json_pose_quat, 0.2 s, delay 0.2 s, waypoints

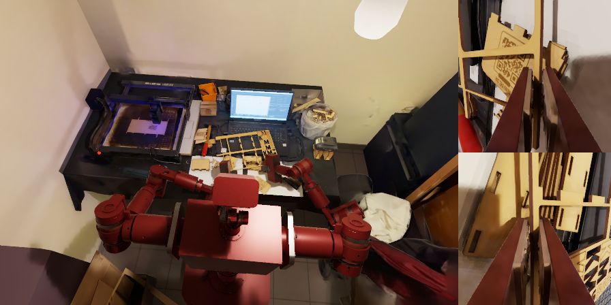R 498 -159 42, 53 39 -75, 75 21 63, 4. L 445 36 45, 65 -10 -75, -75 -18 -63, 5. Camera -192 6 1268, 53 3 -85, 8 -100 2
{"right": {"position": [0.498, -0.159, 0.042], "rotation": [0.116, 0.535, 0.768, 0.332], "gripper": 0.004}, "left": {"position": [0.445, 0.036, 0.045], "rotation": [0.188, -0.709, 0.611, -0.298], "gripper": 0.005}}

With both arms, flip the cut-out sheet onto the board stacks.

{"right": {"position": [0.498, -0.152, 0.123], "rotation": [0.153, 0.524, 0.747, 0.380], "gripper": 0.003}, "left": {"position": [0.445, 0.042, 0.125], "rotation": [0.140, -0.730, 0.614, -0.266], "gripper": 0.000}}
